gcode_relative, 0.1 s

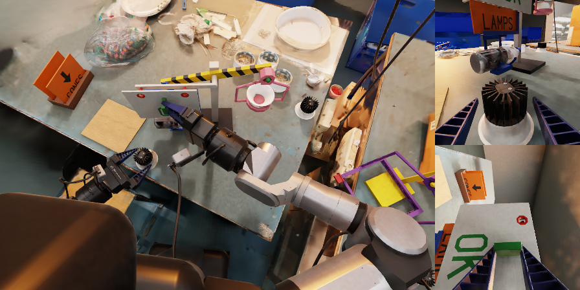R 415 1 271, 42 91 0, 0 0 100, 34. L 334 123 40, 74 -67 6, -67 -74 0, 79. Camera 146 -165 762, 35 4 -94, 11 -99 0

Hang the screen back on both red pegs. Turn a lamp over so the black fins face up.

T1 G91 G1 X3.1 Y0.4 Z-0.4 A0.0 B0.0 C0.0 S22.1
T2 G91 G1 X0.0 Y0.0 Z0.0 A0.0 B0.0 C0.0 S79.6
